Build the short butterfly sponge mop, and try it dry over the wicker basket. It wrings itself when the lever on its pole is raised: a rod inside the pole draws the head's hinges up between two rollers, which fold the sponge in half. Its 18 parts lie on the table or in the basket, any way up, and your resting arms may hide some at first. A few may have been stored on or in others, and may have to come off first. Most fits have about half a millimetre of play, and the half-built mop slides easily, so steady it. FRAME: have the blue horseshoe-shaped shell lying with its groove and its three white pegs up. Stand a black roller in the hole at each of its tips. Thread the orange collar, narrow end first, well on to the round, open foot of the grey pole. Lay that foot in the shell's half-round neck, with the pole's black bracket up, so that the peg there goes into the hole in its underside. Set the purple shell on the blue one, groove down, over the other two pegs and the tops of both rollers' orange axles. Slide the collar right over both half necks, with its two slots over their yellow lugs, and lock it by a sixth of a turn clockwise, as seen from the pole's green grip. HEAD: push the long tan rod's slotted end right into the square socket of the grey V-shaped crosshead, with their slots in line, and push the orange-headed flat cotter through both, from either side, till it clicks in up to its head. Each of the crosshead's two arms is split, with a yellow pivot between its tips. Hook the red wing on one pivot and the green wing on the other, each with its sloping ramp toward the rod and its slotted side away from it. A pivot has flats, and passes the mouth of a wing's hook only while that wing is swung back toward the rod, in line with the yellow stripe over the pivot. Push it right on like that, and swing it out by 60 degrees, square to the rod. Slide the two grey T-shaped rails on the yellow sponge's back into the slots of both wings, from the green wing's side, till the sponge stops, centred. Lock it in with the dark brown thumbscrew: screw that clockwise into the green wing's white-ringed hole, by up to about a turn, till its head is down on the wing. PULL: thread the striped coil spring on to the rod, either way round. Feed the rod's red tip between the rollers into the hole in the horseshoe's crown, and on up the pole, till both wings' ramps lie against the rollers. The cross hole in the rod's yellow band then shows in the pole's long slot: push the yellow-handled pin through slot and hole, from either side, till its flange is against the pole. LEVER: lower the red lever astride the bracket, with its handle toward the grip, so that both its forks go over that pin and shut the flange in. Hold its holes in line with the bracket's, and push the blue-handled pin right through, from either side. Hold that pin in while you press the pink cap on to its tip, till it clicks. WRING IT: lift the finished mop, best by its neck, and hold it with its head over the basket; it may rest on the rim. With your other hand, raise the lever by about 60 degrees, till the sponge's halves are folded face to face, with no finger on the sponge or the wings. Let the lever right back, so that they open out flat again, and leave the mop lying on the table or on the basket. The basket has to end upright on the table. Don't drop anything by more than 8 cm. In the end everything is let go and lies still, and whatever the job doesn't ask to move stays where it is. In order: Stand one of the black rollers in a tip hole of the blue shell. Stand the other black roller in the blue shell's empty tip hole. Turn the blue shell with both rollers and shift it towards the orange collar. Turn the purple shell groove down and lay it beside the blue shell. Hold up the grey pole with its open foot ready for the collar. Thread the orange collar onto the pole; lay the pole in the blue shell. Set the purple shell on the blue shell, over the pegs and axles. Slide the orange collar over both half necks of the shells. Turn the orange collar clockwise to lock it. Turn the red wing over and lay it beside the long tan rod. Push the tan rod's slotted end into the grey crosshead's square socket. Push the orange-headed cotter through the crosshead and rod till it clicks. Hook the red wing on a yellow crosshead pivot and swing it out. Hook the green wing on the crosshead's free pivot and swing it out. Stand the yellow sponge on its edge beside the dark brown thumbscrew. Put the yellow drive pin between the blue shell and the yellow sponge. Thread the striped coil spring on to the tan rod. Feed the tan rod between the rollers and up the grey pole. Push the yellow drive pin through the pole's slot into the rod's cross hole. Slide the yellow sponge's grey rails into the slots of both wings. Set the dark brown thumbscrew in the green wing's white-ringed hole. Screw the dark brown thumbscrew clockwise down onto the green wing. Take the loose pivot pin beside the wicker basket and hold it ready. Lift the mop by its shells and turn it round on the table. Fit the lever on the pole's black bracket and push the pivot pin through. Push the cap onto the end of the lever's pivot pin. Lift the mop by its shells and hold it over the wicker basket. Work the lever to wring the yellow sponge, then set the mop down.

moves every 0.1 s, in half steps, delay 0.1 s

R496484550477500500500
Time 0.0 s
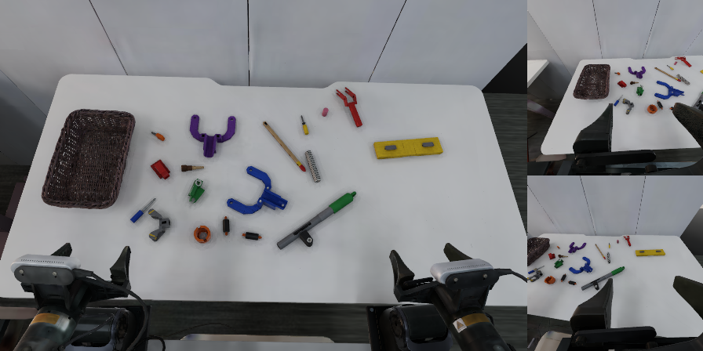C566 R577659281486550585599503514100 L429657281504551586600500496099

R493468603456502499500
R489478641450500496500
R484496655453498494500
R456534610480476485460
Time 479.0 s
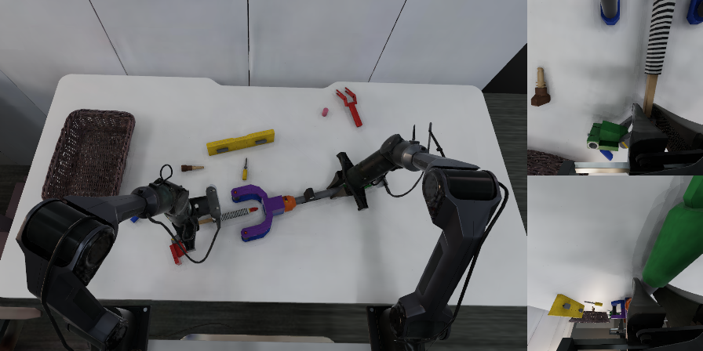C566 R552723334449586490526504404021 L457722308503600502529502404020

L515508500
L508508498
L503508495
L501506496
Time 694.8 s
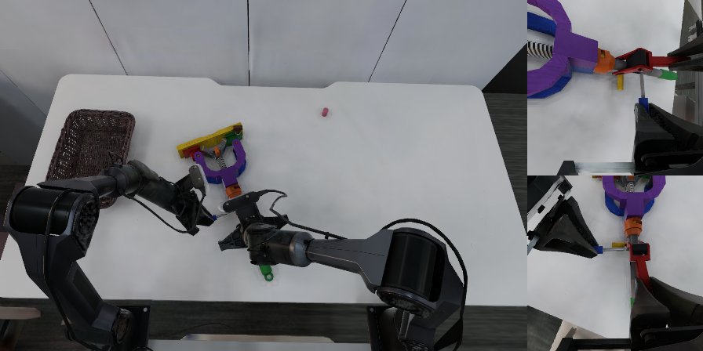C566 R497707306485591538592498540016 L471711310561578485535456417013

L509500504
L512500505
L514498505
L516498506
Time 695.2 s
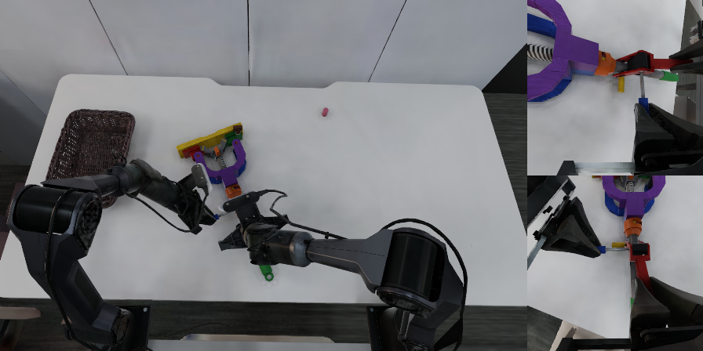C566 R497707306485591538592498540016 L472711311560578485536456417013

L516498506
L518498508
L516498506
R495500497 L513498503
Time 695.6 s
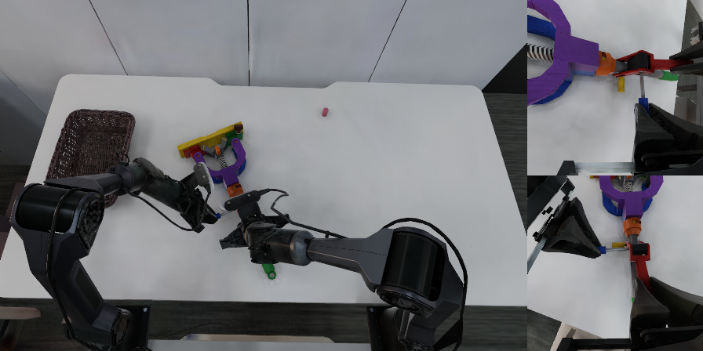C566 R498707306486591538592498539016 L473712311560578485536456418013

R493500498 L511498501
R493500498 L511498501
R493500498 L511498501
R493500498 L511498501
R493500498 L511498501
R493500498 L509498502
R493500498 L509498502
R493500498 L509498502
R493500498 L509498502
R493500498 L509498502
R493500498 L509498502
R493500498 L509498502
R495500497 L509498502
R495500497 L509498502
R495500497 L509498502
R498500499501496504490 L506498500
R500500498501494504490 L503498497501498498490
R504498499501492506490 L501496498
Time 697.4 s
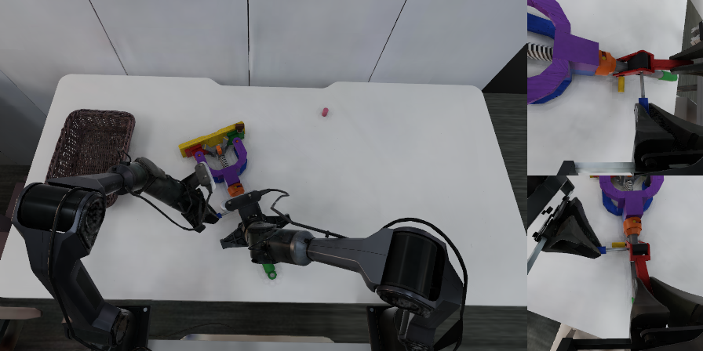C566 R498708306486591538592498538016 L473712311560578485536456418013

R504496501501492506490 L499496496
R505496503501494504490 L500496498
R504494501 L500496498
R502494501 L500494498
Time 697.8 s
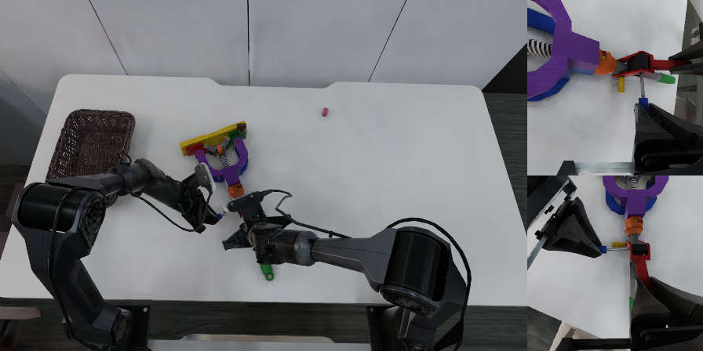C566 R499708306483591538592500540015 L474712311560578485537456418013

R502494501 L500494498
R502494501 L500494498
R502494501 L500494498
R502494501 L498496499
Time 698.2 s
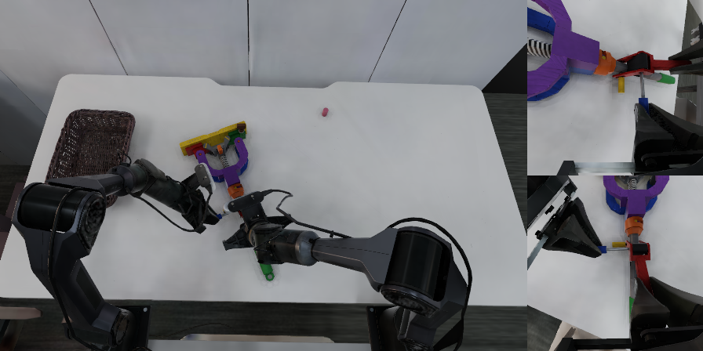C566 R499708306483591538591500541015 L474712311561578485537456418013

R502496501 L498496499
R502496501
hold
hold
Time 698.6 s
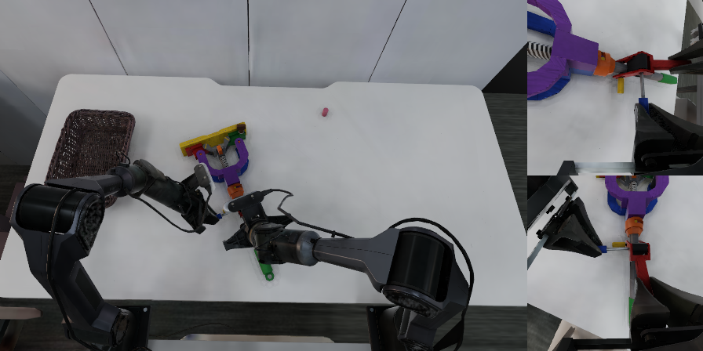C566 R499708306482591538591501542015 L474712311561578486537456418013

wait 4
R500500500500502500490 L502500501499502502490
R498500500498504500490 L505498503
R498500499 L507498504499504502490
R496500499499506502490 L510498506
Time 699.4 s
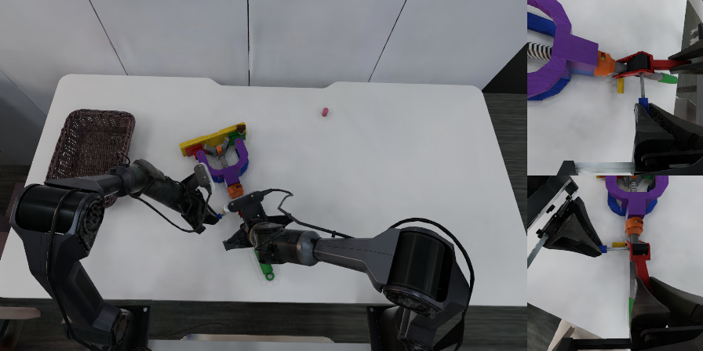C566 R499708306482591538591500542015 L474711311561578486537456418013

R496498499499506502490 L512498507
R496498499498506500490 L517498508
R496500499 L518498508
L521498509
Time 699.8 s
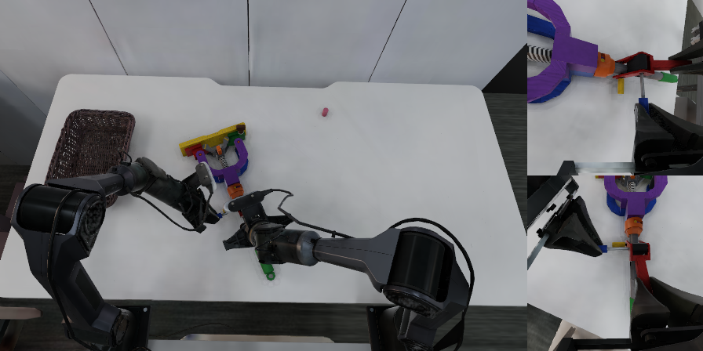C566 R499708306482591538591501541015 L474711311560579485536457417013

L514502507
L512500505
L509502504
L509502504
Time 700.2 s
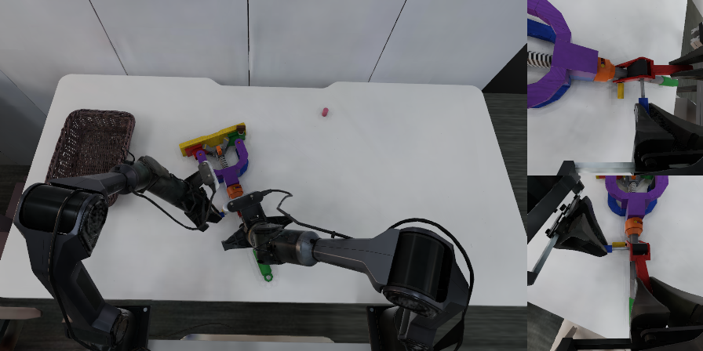C566 R498707306482591538591502541015 L475711312560579485536457417013

R503502503 L507502504
R505502503 L505502503
R505502503
R505502503
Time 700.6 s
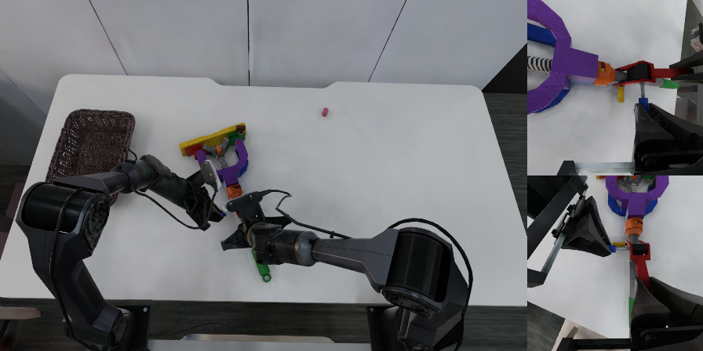C566 R497707306482591538591502540015 L476711313560579485535457417013

R505502503
R505502503
R507502502
R505500503
R505500503
R505500503
R505500503
R505500503
R504500501
R504502501 L502500500
R505502503 L504500501500502500490
R505502503 L509500504
R504502501 L511500503
L511502503
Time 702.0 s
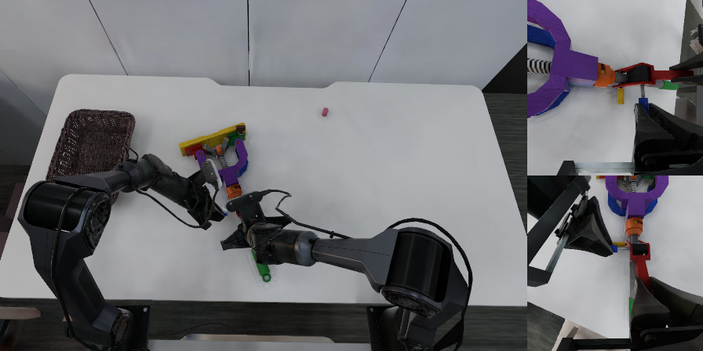C566 R497707306482591538591502540015 L477711313560578484535456417013

L511502503
L511500503
L511500503
L509502502
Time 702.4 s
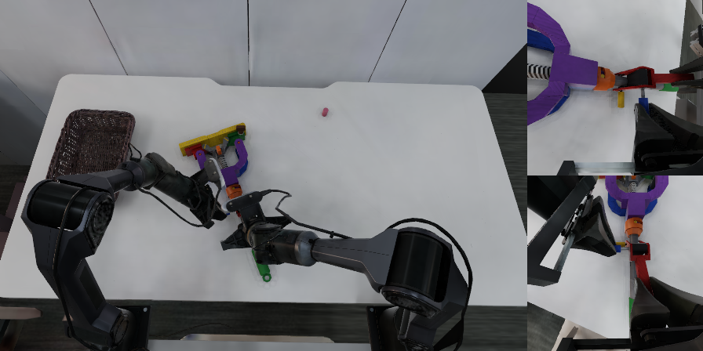C566 R497707306482591538592502540015 L479711314560578484535456417013

L507502502
L504500501
hold
hold
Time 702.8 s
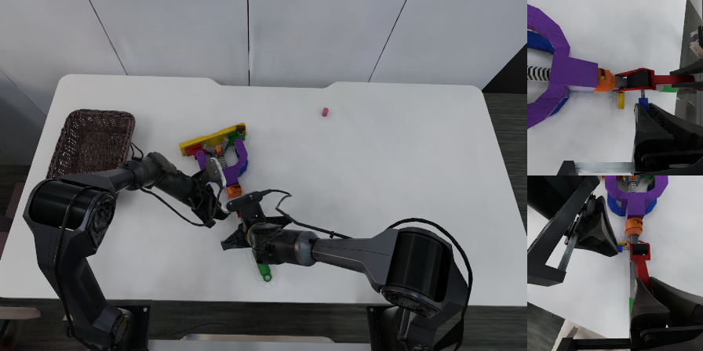C566 R498707306482591538592502540015 L479711314560578484535456417013

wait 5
L505500503
L511500503
L514500507
L516500506
L518500508
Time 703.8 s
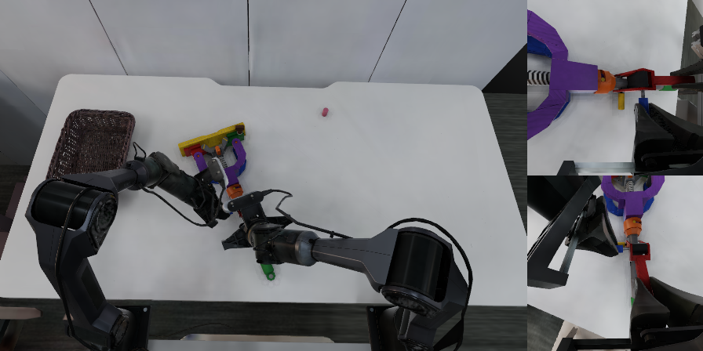C566 R498708306483591538592501539016 L480711314560579484535457417013

R496500499 L518500508
R493498498 L516498506
R491498496 L514498505
R489498497 L511498503
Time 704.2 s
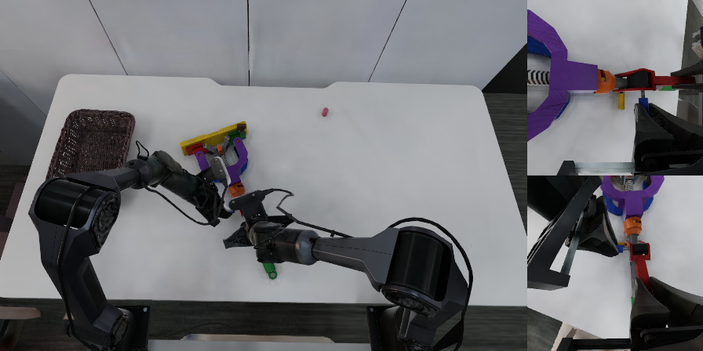C566 R499708307484591538592500538016 L482712315559579484535457417013

R491498496 L511498503
R491498496 L511498501
R491498496 L511498501
R491498496 L509498502
R491498496 L509498502
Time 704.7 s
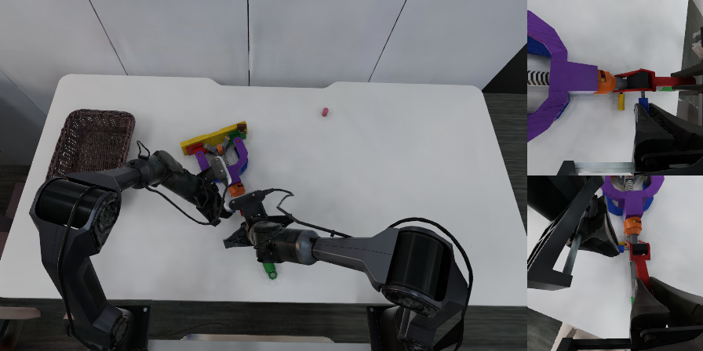C566 R499708307484591538592500538016 L482712315559579484535457417013

R491498496 L506498500
R491498496 L506498500
R491498496 L504500501
R493498498
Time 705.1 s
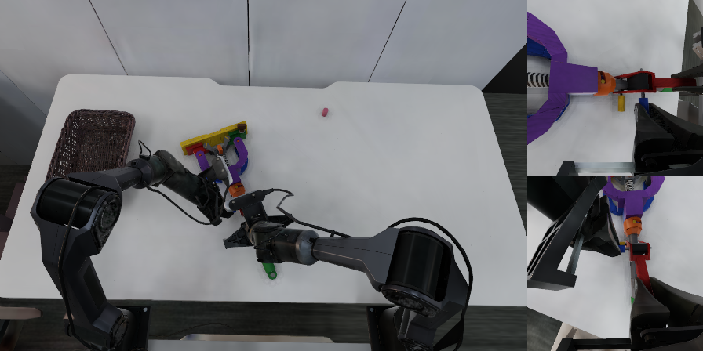C566 R499708306484591538592500539016 L483711315559579484535457417013

R498500500
L496500499
L496500499
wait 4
R498500500500502502523
R498500500500502502523
